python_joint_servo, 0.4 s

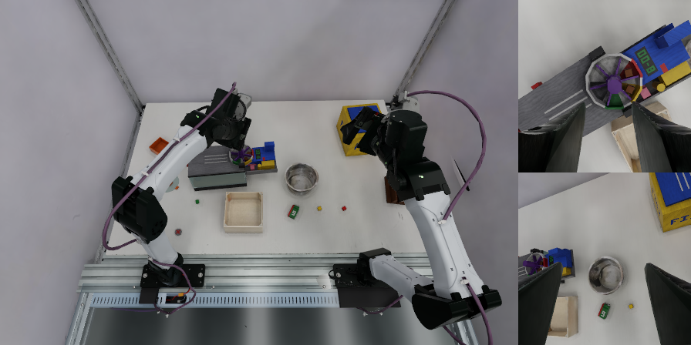R joints 12 58 73 -37 7 27, 307 -243 359, 93 8 -37, -7 -92 -38, 85. L joints -30 99 94 -48 -4 -3, 380 105 226, 57 -25 -78, -42 -91 -1, 47. Camera -177 15 966, 51 2 -86, 0 -100 -2
right.servo_j([0.211, 1.015, 1.278, -0.653, 0.119, 0.469])
right.gripper.move(0.085)
left.servo_j([-0.516, 1.720, 1.645, -0.835, -0.062, -0.056])
left.gripper.move(0.047)

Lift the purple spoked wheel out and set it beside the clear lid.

left.servo_j([-0.521, 1.741, 1.607, -0.752, -0.038, -0.040])
left.gripper.move(0.040)
